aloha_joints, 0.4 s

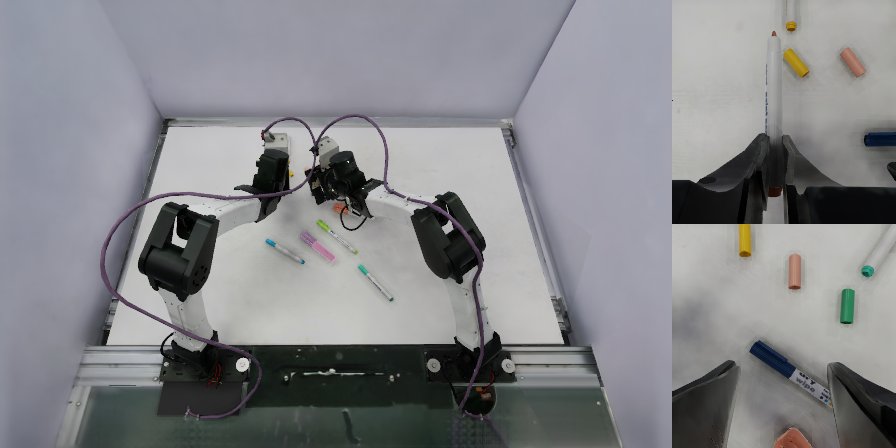R joints 36 126 87 7 1 -2, 477 42 65, 69 49 -53, 59 -81 1, 60. L joints -23 107 65 7 -20 -13, 474 166 86, 84 3 -55, 3 -100 -1, 11. Camera -164 13 954, 50 -1 -87, 0 -100 1
[-0.396, 1.872, 1.126, 0.115, -0.348, -0.232, 0.12, 0.624, 2.197, 1.516, 0.118, 0.016, -0.030, 0.64]

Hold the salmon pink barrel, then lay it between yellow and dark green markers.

[-0.397, 1.948, 1.240, 0.076, -0.347, -0.233, 0.00, 0.638, 1.954, 1.227, 0.216, 0.015, -0.022, 0.65]
